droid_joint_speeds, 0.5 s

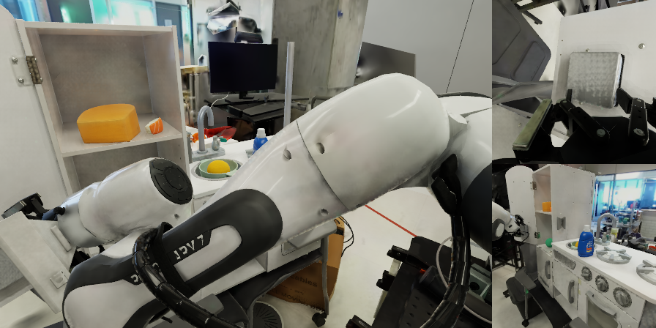R joints 35 76 -3 -53 15 188 81, 813 507 284, 75 45 -48, 43 23 87, 72. Camera 273 515 606, 63 -67 -40, -73 -69 0

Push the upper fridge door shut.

[-0.20, -0.29, 0.27, -0.55, -0.18, 0.21, -0.10, 0.18]
